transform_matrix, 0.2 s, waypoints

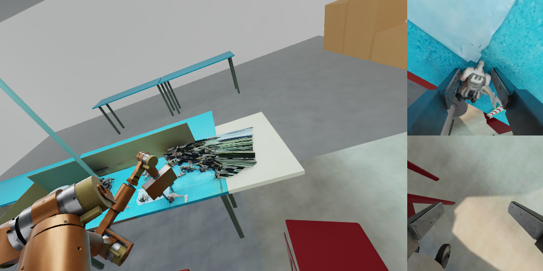R 575 -423 -230, 43 1 -90, 0 -100 -1, 84. L 467 725 16, 0 1 -100, 100 -10 0, 37. Base. Head 43 41. Camera 286 28 698, 52 67 -54, 60 -73 -33
right matrix: 0.901 0.002 0.434 0.575 -0.004 -1.000 0.013 -0.423 0.434 -0.014 -0.901 -0.230; gripper: 0.084
left matrix: 0.100 0.995 -0.001 0.467 0.995 -0.100 0.007 0.725 0.007 -0.001 -1.000 0.016; gripper: 0.037
base: 0.000 0.000 0.000
head: 0.751 0.721

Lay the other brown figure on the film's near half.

right matrix: 0.901 0.002 0.434 0.575 -0.004 -1.000 0.014 -0.423 0.434 -0.014 -0.901 -0.230
left matrix: 0.099 0.995 -0.001 0.467 0.995 -0.099 0.007 0.725 0.007 -0.001 -1.000 0.017; gripper: 0.032
head: 0.749 0.721
